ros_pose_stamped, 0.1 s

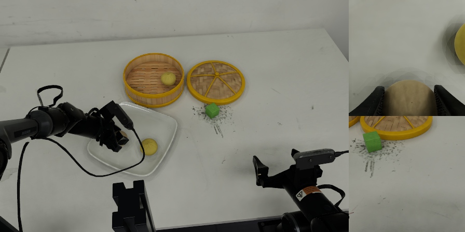R 167 -286 120, 91 8 -41, 9 -100 0, 100. L 320 124 47, 27 -45 -85, -86 -51 0, 39. Camera -114 4 721, 59 -6 -81, -10 -99 0
right_pose: {position: {x: 0.1666, y: -0.2865, z: 0.1197}, orientation: {x: -0.840, y: -0.036, z: -0.541, w: 0.023}}
right_gripper: {position: 0.0998}
left_pose: {position: {x: 0.3204, y: 0.1238, z: 0.0470}, orientation: {x: 0.836, y: -0.475, z: 0.240, w: 0.134}}
left_gripper: {position: 0.0389}

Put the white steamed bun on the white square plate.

left_pose: {position: {x: 0.3172, y: 0.1259, z: 0.0399}, orientation: {x: 0.842, y: -0.471, z: 0.228, w: 0.135}}
left_gripper: {position: 0.0000}
